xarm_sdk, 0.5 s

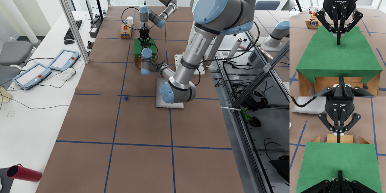R 428 -109 129, -3 34 -94, 100 7 0, 0. L 413 6 93, 5 -70 -71, -100 -7 0, 0. Camera 378 1109 1013, 2 -58 -82, -100 -4 -1
right.set_servo_cartesian([427.9, -108.9, 129.2, -179.9, -20.0, 94.1])
right.set_gripper_position(2)
left.set_servo_cartesian([413.2, 6.0, 92.7, 179.7, -44.8, -85.8])
left.set_gripper_position(5)

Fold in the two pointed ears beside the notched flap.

left.set_servo_cartesian([387.9, 30.8, 89.7, 179.6, -44.9, -85.9])
left.set_gripper_position(3)
